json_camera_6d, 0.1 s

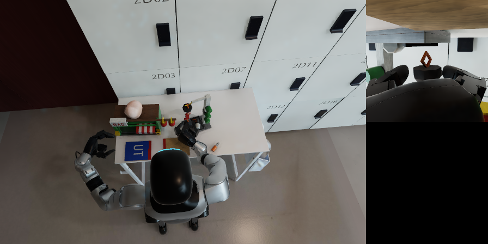R 24 12 1146, 17 -78 61, -99 -14 10, 51, tips -17 54 129, -19 114 126, -50 44 58. L -317 94 986, 97 -10 20, -18 -87 47, 57, tips 14 50 125, 15 116 132, 46 41 54. Camera 1085, -2 -46 -89
{"right": {"position": [0.024, 0.012, 1.146], "rotation": [-0.013, 0.615, 0.788, -0.985, -0.142, 0.095], "gripper": 0.051, "thumb": [-0.017, 0.054, 0.129], "index": [-0.019, 0.114, 0.126], "middle": [-0.050, 0.044, 0.058]}, "left": {"position": [-0.317, 0.094, 0.986], "rotation": [-0.129, 0.492, 0.861, -0.181, -0.865, 0.467], "gripper": 0.057, "thumb": [0.014, 0.050, 0.125], "index": [0.015, 0.116, 0.132], "middle": [0.046, 0.041, 0.054]}}

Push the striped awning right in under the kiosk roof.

{"right": {"position": [0.014, 0.025, 1.136], "rotation": [-0.008, 0.615, 0.789, -0.988, -0.126, 0.088], "gripper": 0.063, "thumb": [-0.018, 0.053, 0.129], "index": [-0.019, 0.115, 0.126], "middle": [-0.050, 0.044, 0.058]}, "left": {"position": [-0.317, 0.094, 0.987], "rotation": [-0.129, 0.492, 0.861, -0.182, -0.865, 0.467], "gripper": 0.063, "thumb": [0.013, 0.050, 0.125], "index": [0.015, 0.116, 0.132], "middle": [0.046, 0.041, 0.054]}}
